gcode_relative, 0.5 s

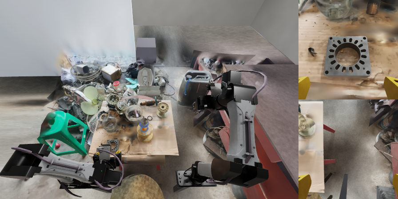R 277 -360 300, 46 -1 -89, -1 -100 1, 93. L 125 171 52, 81 2 -59, 3 -100 0, 86. Camera -113 -47 829, 63 -2 -78, -1 -100 1

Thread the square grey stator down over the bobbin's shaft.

T1 G91 G1 X0.0 Y0.0 Z0.0 A0.0 B0.0 C0.0 S93.9
T2 G91 G1 X40.7 Y0.2 Z-27.7 A0.6 B0.5 C-0.2 S86.2
